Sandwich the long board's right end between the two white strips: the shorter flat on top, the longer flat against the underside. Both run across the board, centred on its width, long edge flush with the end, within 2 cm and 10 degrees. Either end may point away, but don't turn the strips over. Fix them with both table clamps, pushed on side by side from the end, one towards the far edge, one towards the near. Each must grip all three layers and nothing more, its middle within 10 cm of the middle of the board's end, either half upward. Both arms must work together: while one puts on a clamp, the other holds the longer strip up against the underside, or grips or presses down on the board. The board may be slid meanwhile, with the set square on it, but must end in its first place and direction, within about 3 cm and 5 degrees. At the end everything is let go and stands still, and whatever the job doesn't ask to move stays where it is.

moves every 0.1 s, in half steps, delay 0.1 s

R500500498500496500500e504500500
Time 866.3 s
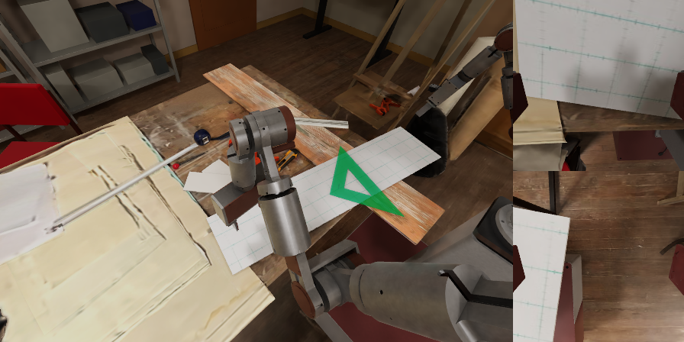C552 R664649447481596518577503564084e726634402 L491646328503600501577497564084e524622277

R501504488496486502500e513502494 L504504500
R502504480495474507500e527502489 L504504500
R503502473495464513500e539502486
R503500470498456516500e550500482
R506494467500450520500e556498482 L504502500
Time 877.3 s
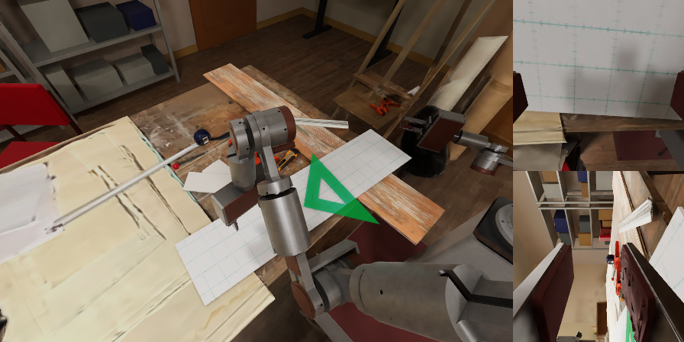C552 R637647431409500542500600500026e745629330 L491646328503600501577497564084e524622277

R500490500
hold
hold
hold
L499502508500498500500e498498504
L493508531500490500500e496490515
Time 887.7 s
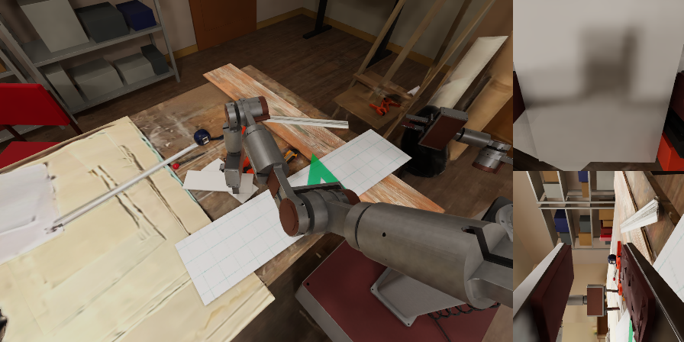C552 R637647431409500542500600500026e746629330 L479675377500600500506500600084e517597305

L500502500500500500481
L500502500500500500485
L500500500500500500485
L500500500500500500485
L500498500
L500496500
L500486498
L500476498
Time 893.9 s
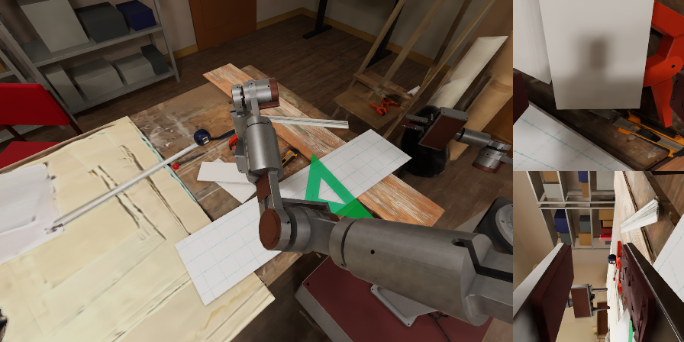C552 R637647431409500542500600500026e746629330 L491660382510599512511487599083e508596297

hold
hold
hold
L508508497
L518514496504498500500
L522518496
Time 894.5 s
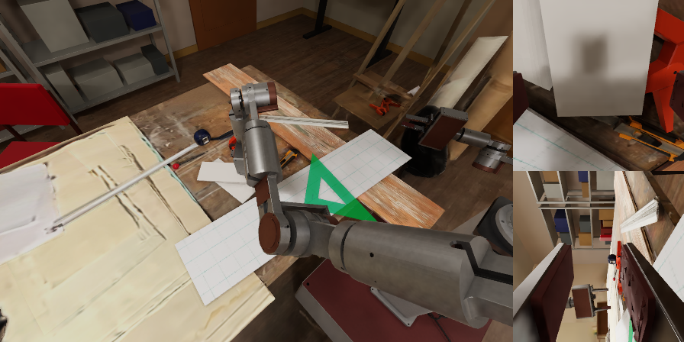C552 R637647431409500542500600500026e746629330 L493660383510599514511485598083e508598295

L519518494504500500500
L517514494
L515514494504500500500
L514512496
L512512497502500498500
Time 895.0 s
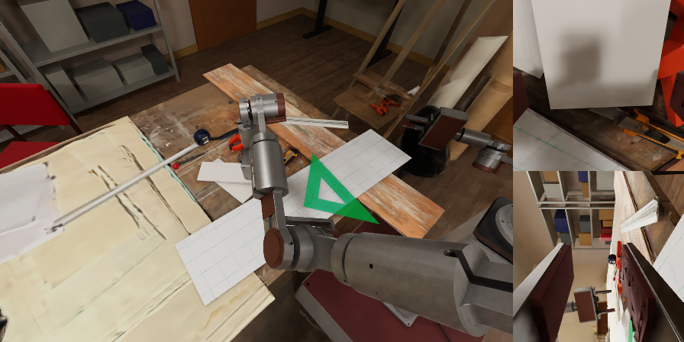C552 R637647431409500542500600500026e746629330 L498665382510598517510482598083e510604291

L510510497
L510508497502500500500
L506508499
L502510502
L500510502
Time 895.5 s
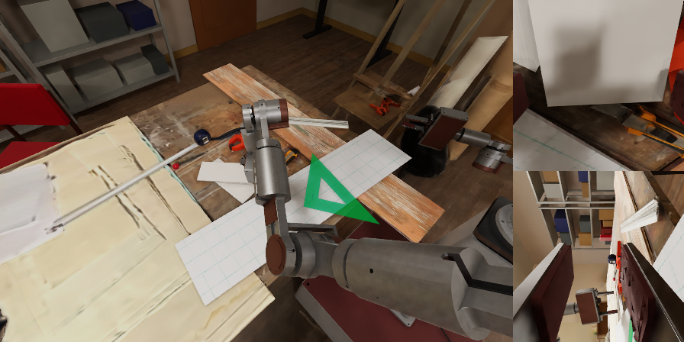C552 R637647431409500542500600500026e746629330 L499666382511598519510480598083e511606289

L500508500
L500508500
L500506502
L500504502
L502504502
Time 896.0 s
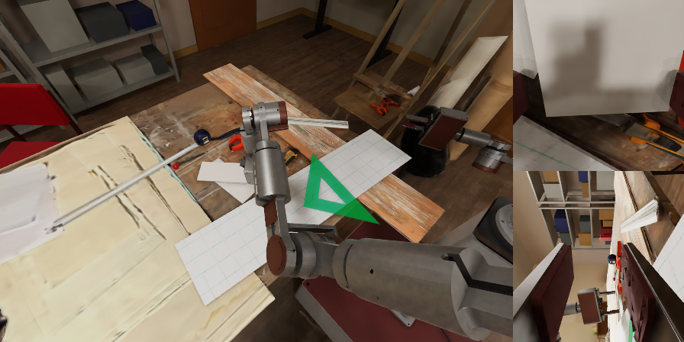C552 R637647431409500542500600500026e746629330 L499668382510598519510480598083e511606289

L500504504
L500504504
hold
L500502502
L500500504
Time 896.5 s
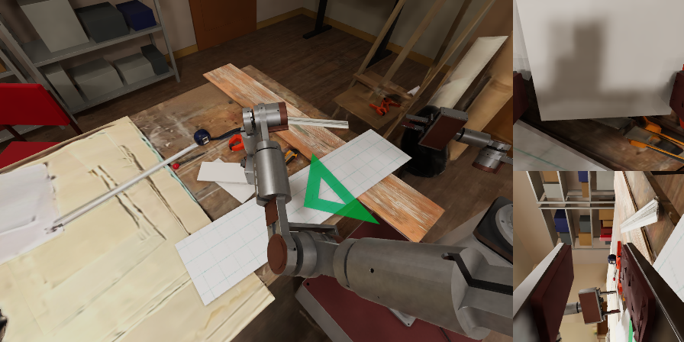C552 R637647431409500542500600500026e746629330 L499669382511598518510481598083e512606290

L503500506
L500500504
L500500504
hold
L500498504
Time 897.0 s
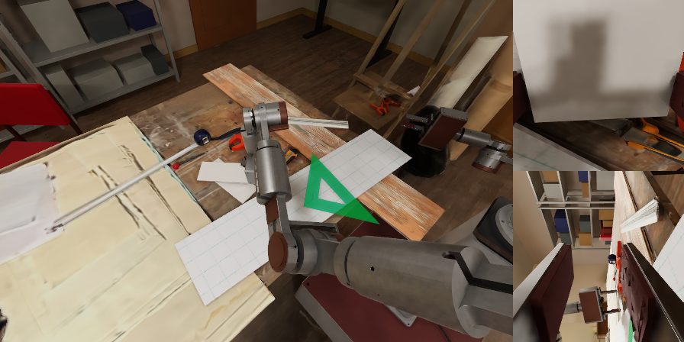C552 R637647431409500542500600500026e746629330 L499669383511598518510481598083e512606291

L500498504
L501498506
L501500506
hold
hold
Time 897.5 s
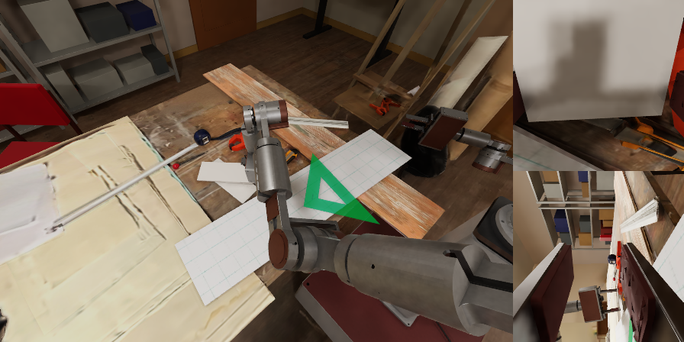C552 R637647431409500542500600500026e746629330 L500669384511598518510481598083e512605292

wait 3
L500502502496500500500
L500502502492498501500
L500500504492498501500
L500504504490500501500
L500504504490500501500
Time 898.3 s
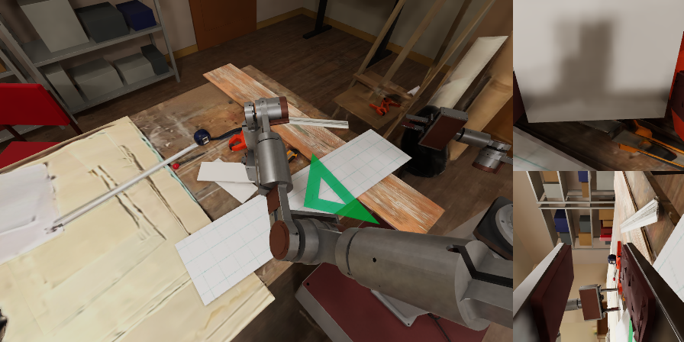C552 R637647431409500542500600500026e746629330 L500670385510599512509487599083e513602296

L500502504490500501500
L500502502494500501500
L500502502
L500502500498500500482
L500502498498500500482
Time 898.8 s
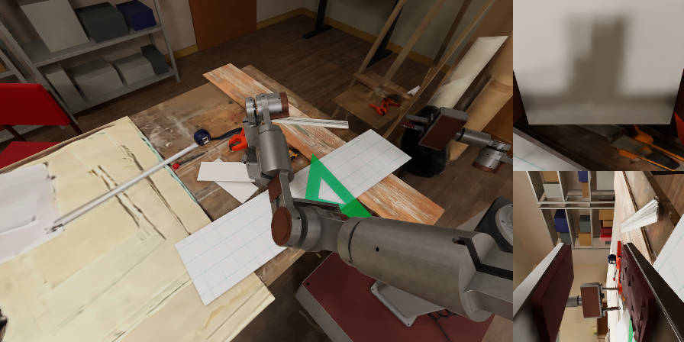C552 R637647431409500542500600500026e746629330 L500671385509599509509491599081e513599300

L500502500500500500485
L500500500500500500485
L500500498498500500485
L500498498
L500492500
L500482500498500504490
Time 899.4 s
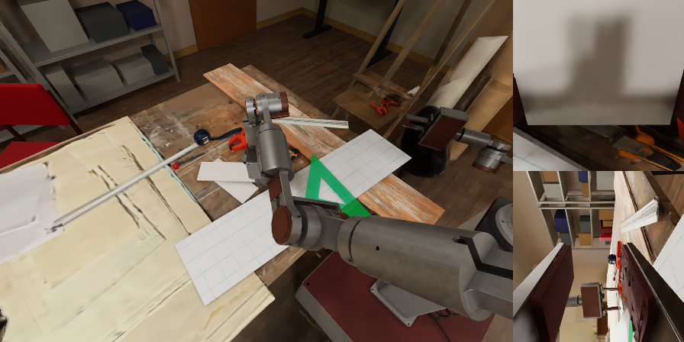C552 R637647431409500542500600500026e746629330 L500670385509599508509491599081e514599301

L498474500495500509490
L498472500493500509490
L500480500496500504490
L500480500496500504490
L500476500493500507490
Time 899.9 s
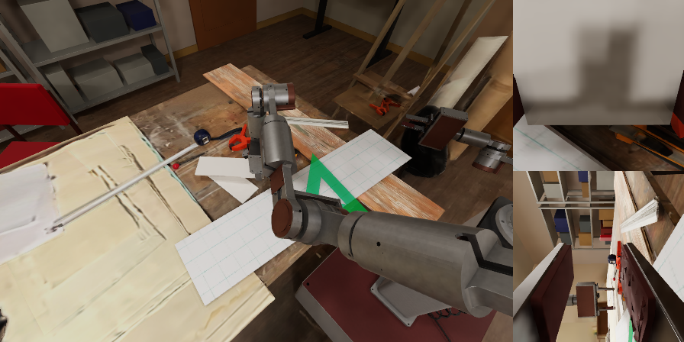C552 R637647431409500542500600500026e746629330 L499664385504600503510496599081e514596303

L500472502493500509490
L500480500497500506490
L500492500
hold
hold
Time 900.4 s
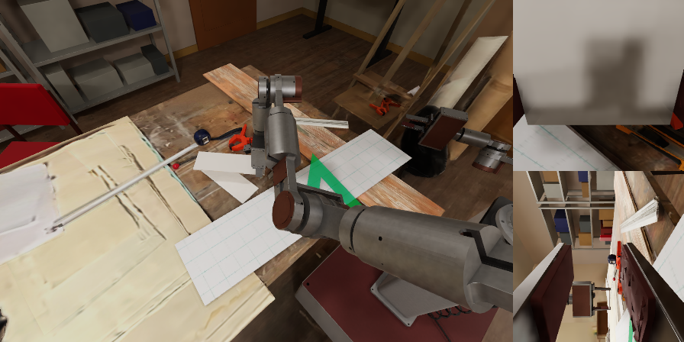C552 R637647431409500542500600500026e746629330 L500660385500600501510499599081e515594306

hold
L517492504500502500490e505498506
L566470515500508498490e514498515
L627444522500516496490e527500525
L673424515500524496490e538502530
L693412497500530498490e544502533
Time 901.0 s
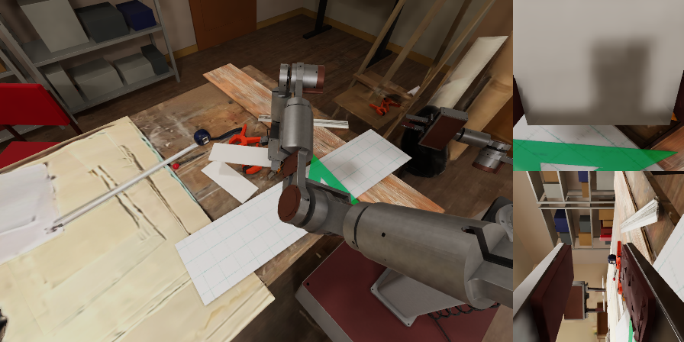C552 R637647431409500542500600500026e746629330 L528647388501600500523499597081e520594310

L690414475500532500490e546502531
L665424461500530502490e543502527
L624440458500524504490e535500522
L573462470500514502490e522500514
L527486487500506500490e508502503
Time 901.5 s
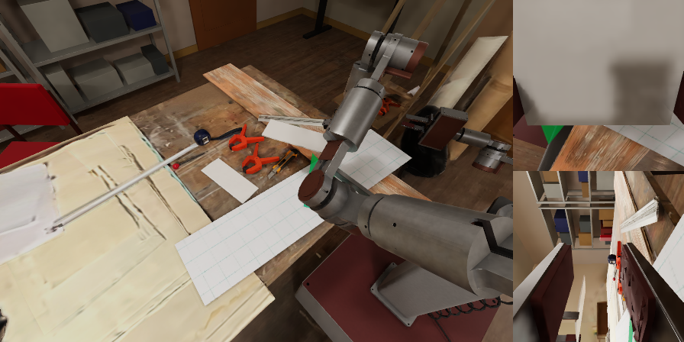C552 R637647431409500542500600500026e745629330 L561631380500600500542500591081e528594316

L504498498
hold
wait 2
R466498482496494502500e489506505
R380488433489480505500e459516513
R293466372485466506500e426528522
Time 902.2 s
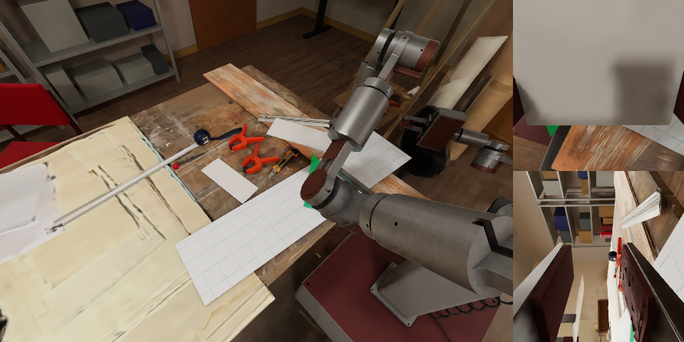C552 R627646425407501537499600496026e741630331 L561631380500600500542500591081e529594316

R251436327489458507500e405530531
R263416307495456507500e401528535
R313414326501462506500e413520532
R391438385504476504500e444510520
R459474454502492502500e479504508
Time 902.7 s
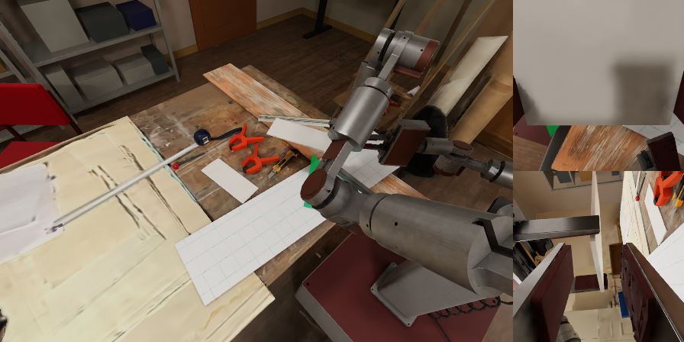C552 R575628382400497503497599489026e723636337 L561631380500600500542500591081e529594316

R491494493
hold
hold
hold
R489504495506498497500e493502509
R468506485519494494500e479508527
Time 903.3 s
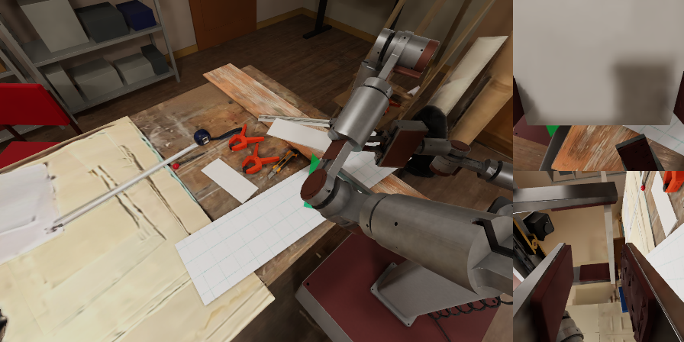C552 R573628381400497503497600491026e720636339 L561631380500600500542500591081e529594316

R464506486521494494500e475508529
R479500494512496499500e486504516
R494500499
hold
hold
